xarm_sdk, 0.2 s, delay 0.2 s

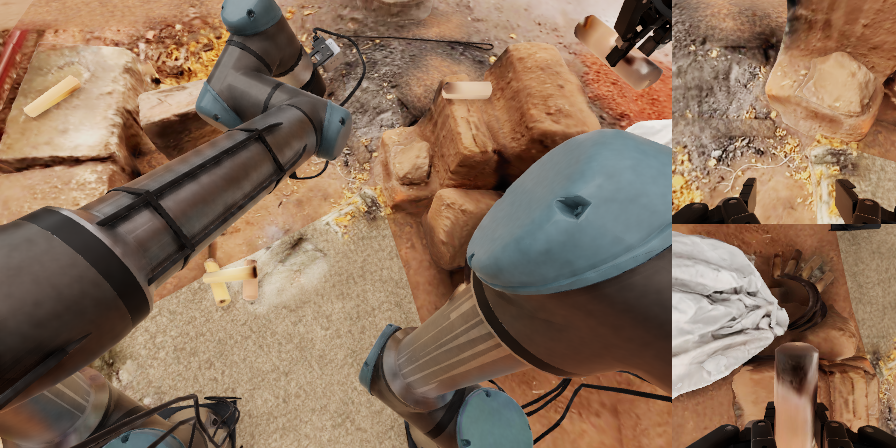R 482 -496 551, 0 0 -100, 6 100 0, 33. L 607 -67 307, 17 -42 -89, -92 -39 1, 67. Camera 83 2 841, 45 -9 -89, -10 -99 5
right.set_servo_cartesian([482.0, -496.2, 551.0, -180.0, 0.0, 176.8])
right.set_gripper_position(317)
left.set_servo_cartesian([607.1, -66.5, 306.6, 179.4, -27.0, -66.9])
left.set_gripper_position(646)

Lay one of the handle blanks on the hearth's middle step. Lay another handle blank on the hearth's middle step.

right.set_servo_cartesian([481.9, -496.4, 550.9, -180.0, 0.0, 176.8])
right.set_gripper_position(5)
left.set_servo_cartesian([585.4, 98.1, 230.5, 175.1, -22.0, -43.7])
left.set_gripper_position(647)
